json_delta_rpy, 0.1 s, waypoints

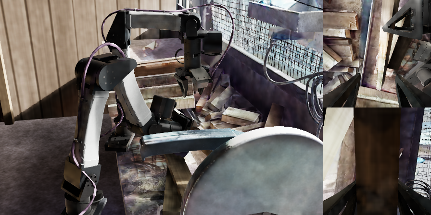R 267 153 104, 60 69 -41, 30 28 91, 57. L 255 236 223, 3 -1 -100, -85 -53 -2, 57. Camera 337 -938 665, -15 91 -39, 99 16 0

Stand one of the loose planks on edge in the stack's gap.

{"right": {"position": {"x": 7.8, "y": 14.3, "z": 31.4}, "rotation": {"roll": 9.2, "pitch": -11.2, "yaw": 0.3}, "grip": 0.18}, "left": {"position": {"x": -4.9, "y": -2.0, "z": -6.5}, "rotation": {"roll": 1.1, "pitch": 2.2, "yaw": -1.4}, "grip": 0.62}}
